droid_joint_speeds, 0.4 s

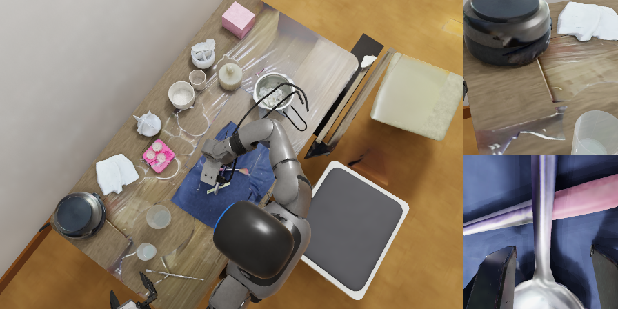R joints -68 -49 83 2 4 40 65, 230 -167 18, -19 -10 -98, 96 19 -20, 32. L joints 0 28 61 -35 -10 56 -72, 227 275 192, 88 -37 -30, -38 -93 5, 82. Camera 56 49 1202, 14 -20 -97, -82 -57 0

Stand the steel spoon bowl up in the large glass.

[-0.01, 0.01, -0.01, 0.00, 0.01, 0.01, 0.01, 0.66, 0.00, 0.00, 0.00, 0.00, 0.00, 0.00, 0.00, 0.00]
